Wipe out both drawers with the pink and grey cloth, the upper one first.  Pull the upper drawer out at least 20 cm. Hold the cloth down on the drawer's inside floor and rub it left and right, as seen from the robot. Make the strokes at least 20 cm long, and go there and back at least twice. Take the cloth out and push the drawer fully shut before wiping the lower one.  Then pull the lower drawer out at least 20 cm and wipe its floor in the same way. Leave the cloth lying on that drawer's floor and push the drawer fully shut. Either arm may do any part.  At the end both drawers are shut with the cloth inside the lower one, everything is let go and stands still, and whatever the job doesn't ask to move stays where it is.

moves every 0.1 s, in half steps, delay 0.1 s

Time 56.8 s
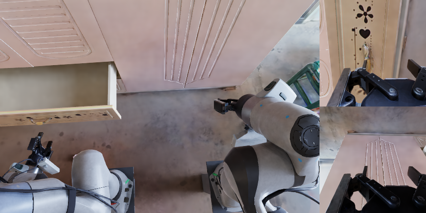C572 R557662305496587550400500493088e588653166 L351767296506536593510593464088e378628227

L470598482458514494500
L475608478456516494500
L473598480462512495500
L473608480460512494500
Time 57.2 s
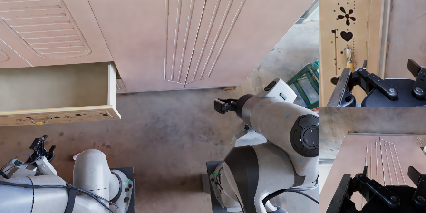C572 R557662305496587550400500493088e588653166 L353775293516551584511584447088e377628233

L475622476457514492500
L474608482464512495500
L472616482461514492500
L475624478457516492500
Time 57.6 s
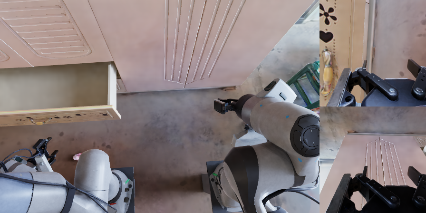C572 R557662305496587550400500493088e588653166 L355784289525563573512573433088e376631239

L476634472449518489500
L475640474447520490500
L475642474447520490500
L475642476447522490500
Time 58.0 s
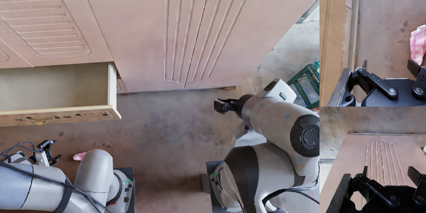C572 R557662305496587550400500493088e588653166 L357795284538574555512555418088e373636248

L475640474447522490500
L476640472447522492500
L475634474449522493500
L475624478456520494500
